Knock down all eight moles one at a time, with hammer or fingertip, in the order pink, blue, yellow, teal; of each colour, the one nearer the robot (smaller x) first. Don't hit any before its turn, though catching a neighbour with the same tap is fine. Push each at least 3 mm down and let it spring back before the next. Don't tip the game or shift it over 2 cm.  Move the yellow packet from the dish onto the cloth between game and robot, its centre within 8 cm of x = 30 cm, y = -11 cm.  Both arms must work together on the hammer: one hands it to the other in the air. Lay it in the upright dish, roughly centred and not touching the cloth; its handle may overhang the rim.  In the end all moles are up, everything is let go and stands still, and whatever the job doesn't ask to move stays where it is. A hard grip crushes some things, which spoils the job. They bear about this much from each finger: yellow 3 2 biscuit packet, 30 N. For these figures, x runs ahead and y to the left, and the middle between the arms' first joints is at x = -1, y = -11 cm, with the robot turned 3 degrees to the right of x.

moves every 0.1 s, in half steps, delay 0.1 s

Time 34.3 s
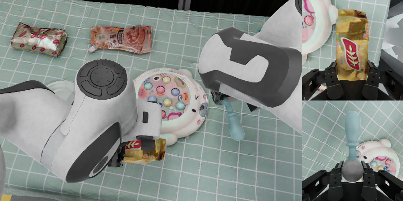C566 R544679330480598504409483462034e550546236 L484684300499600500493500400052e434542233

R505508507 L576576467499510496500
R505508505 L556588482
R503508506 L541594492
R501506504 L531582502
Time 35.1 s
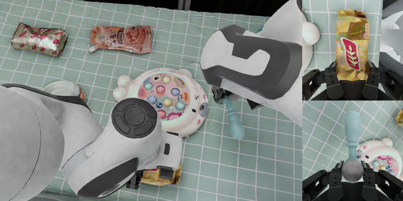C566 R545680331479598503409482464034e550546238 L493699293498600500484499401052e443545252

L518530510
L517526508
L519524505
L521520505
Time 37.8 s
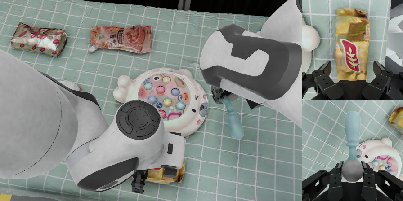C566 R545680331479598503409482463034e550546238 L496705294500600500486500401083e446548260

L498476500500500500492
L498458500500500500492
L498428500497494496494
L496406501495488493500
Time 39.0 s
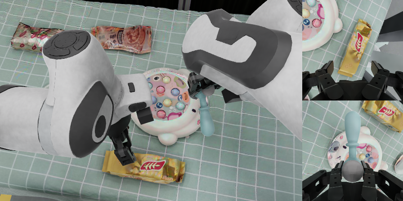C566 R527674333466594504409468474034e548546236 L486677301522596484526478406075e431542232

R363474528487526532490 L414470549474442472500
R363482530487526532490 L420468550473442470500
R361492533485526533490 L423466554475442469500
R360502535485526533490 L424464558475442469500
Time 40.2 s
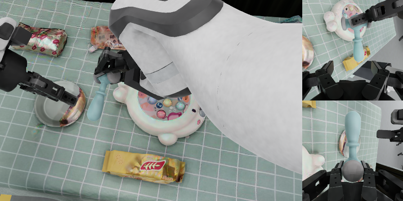C566 R473668339431572509429430508034e540550246 L456661321568573488564434459075e423542235

R488514526498506500490 L502510516493488497500
R491512524 L500508514495490497500
R491512524 L500508512496490499500
R491512522 L500508512496492499500
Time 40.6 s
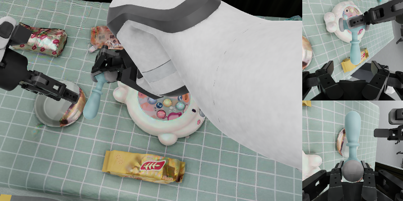C566 R472668340430571510430429509034e540551247 L457661322569572489564433463075e423542236

R491512520 L498510510496494499500
R492510513 L495508509
R495506507 L497508507
L498504502
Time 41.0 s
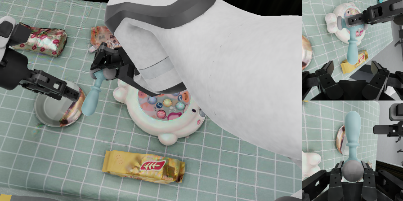C566 R471669342430571510430429511034e540552249 L457662323570571489564431466075e423542238

hold
R502496498
R503496495
R503496495
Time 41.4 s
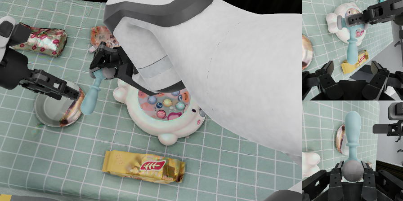C566 R470670343430571510430429511034e540553250 L457663323570571489564431467075e424542239

R503498495
R503498495
R503498495
R503498495
R503498495
R503498495 L512512498
R503498495 L524526496504502499500
R503498495 L524528496
R503500495 L525538494
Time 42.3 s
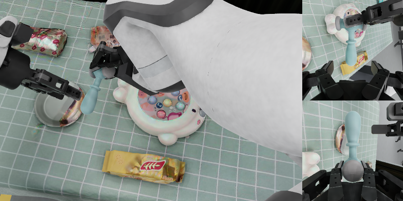C566 R470669343430571511430429511034e540552250 L458663323571570490564431466075e424542239

R503500495 L525542494502504502500
R501500496 L525542494502506502500
L524540496503506504500
L518536497503504504500
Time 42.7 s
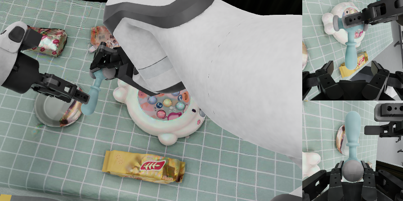C566 R471669342430571510430430511034e540552250 L462666323571570489563431466075e425542241

L516532498
L514530498
L516530496
L516532496
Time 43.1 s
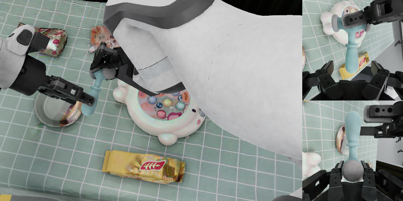C566 R471669342431571510430430511034e540552250 L464668323570570489563431465075e425542244

L512528496
L508524497
L504520497
L502518498502502502460
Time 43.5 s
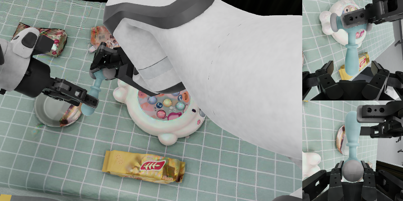C566 R471669342431571510430430511034e540552250 L466670322570570489563431465075e426542245

L502514498502502502460
L502510498502502500460
L500504498502500500460
L498500500500500500460
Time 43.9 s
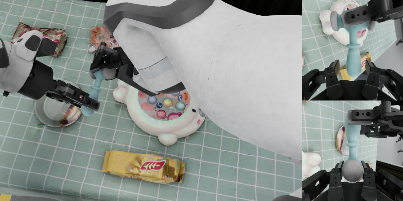C566 R471669342431571510430430511034e540552250 L466672322570571489564432464048e426542246

L496498501500500500460
L496498501500500500467
L496498501500500500473
L496498501500500500473
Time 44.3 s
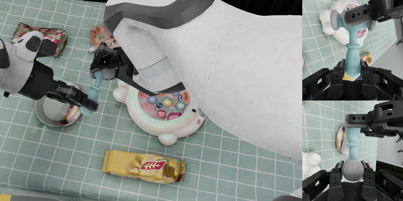C566 R471669342431571510430430511034e540552249 L466673322570571489564432464028e426542247

L496498501500500500473
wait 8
R500502500500500502540
R502502500500500502540
R502502500500500502540
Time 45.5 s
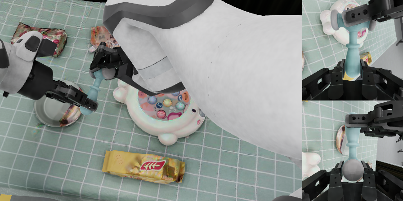C566 R471669342431571510430430511034e540552249 L466672322570571489564432463028e426542246

R502502500500500502540
R502502500500500502534 L506498497
R502502500500500502525 L508498497
R500502500500500502516 L508498497
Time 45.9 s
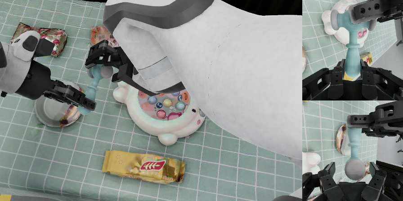C566 R471669342431571510430430511073e540552249 L465673323570571490564432464028e426542246

R500502500500500502507 L508498497
L508498497
L506498497
L504498499
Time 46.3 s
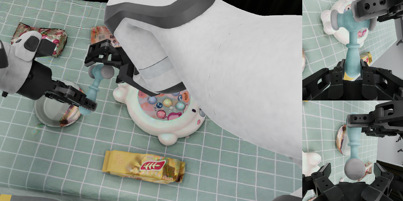C566 R471669342430571511430430511084e540552250 L466673322569571489564432463028e426542246

hold
hold
hold
hold
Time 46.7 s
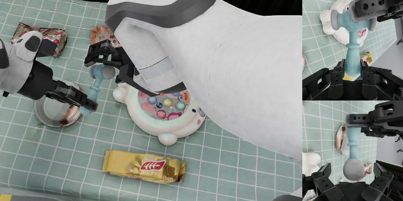C566 R471669342430571511430429511084e540552250 L466672322569571489564432463028e426542246

R520480497
R540458494
R567430490 L482502503499498510490
R591406485 L466504505499498520490
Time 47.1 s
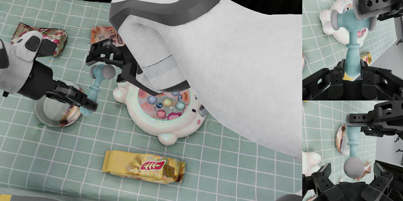C566 R472668342429570510431429511084e540552249 L466672322569571489564432463028e426542246

R600398477 L439512511500498538490
R597400470499500492500 L419518516504496552490
R578418466497500492500 L410524519505496560490
R562436467497500492500 L408530518505496564490
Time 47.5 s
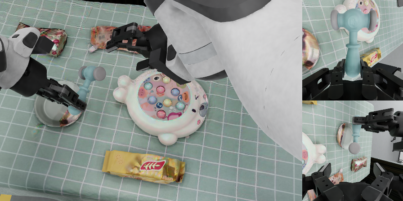C566 R486654343428568512432427509084e544547239 L457674323556582488575444464028e426542244

R538462470495502493500 L409540513503496564490
R523482474495502493500 L410550509503496564490
R513496480493502493500 L420562508503496564490
R508500483493500493500 L427574509503498564490
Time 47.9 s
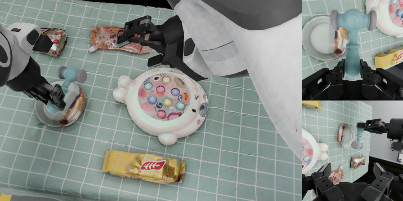C566 R491648341428568512432427509084e545545233 L443678325526596488590472465028e427542243

R508500485495500493500 L447588510504498552490
R508498489495500493500 L465600509504498538490
R507496491495502495500 L483594509503500520490
R505494493 L495584507501500508490
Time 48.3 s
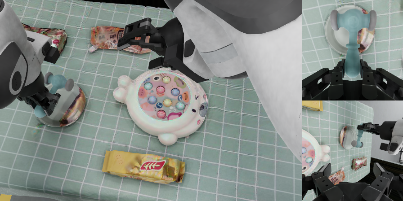C566 R491649340429570511431428510084e545545232 L434688326498599489594498467028e428543250

R503494493 L501560506
R501498496 L503536510
L504520512
L504512514
